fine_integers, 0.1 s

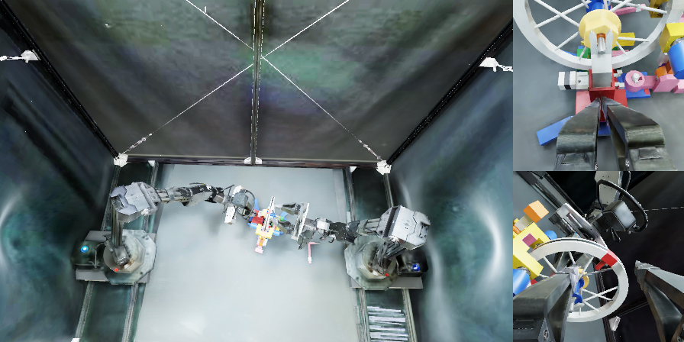R 142 -85 178, 25 97 -1, 56 -14 81, 55. L 173 -10 68, -20 -83 -52, -97 24 -1, 0. Camera -202 5 1269, 43 -2 -90, 2 -100 3
14152,-8526,17750,-8675,-18690,-20153,5540,17305,-993,6795,13638,-17507,7799,0

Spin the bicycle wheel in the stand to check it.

14389,-7070,18084,-8512,-18678,-20170,5592,17032,-1094,6817,13568,-17540,7795,0
